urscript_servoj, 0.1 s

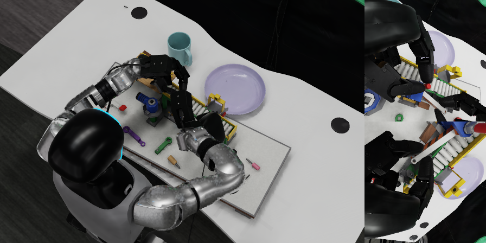R joints -71 -38 87 0 93 34 -78, 343 -21 140, 24 62 -74, 93 -37 -1, 9, tips -8 76 129, -6 95 126, -48 45 62. L joints -45 28 -24 22 -1 28 -28, 369 49 187, -28 -71 -64, -95 31 6, 4, tips 6 -84 127, 9 -90 126, -40 -46 63. Camera -286 -384 1383, 42 27 -86, 55 -84 0
servoj([-1.2338, -0.6585, 1.5269, -0.0078, 1.6298, 0.5906, -1.3558]) # right
rq_move(232) # right
set_thumb([-0.008, 0.076, 0.129]) # right
set_index([-0.006, 0.095, 0.126]) # right
set_middle([-0.048, 0.045, 0.062]) # right
servoj([-0.7928, 0.4836, -0.4264, 0.3847, -0.0096, 0.4823, -0.4802]) # left
rq_move(244) # left
set_thumb([0.006, -0.084, 0.127]) # left
set_index([0.009, -0.090, 0.126]) # left
set_middle([-0.040, -0.046, 0.063]) # left

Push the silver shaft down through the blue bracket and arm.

rq_move(219) # right
set_thumb([-0.008, 0.077, 0.128]) # right
set_index([-0.006, 0.095, 0.127]) # right
servoj([-0.7868, 0.4819, -0.4208, 0.3821, -0.0120, 0.4807, -0.4804]) # left
rq_move(195) # left
set_index([0.009, -0.091, 0.126]) # left
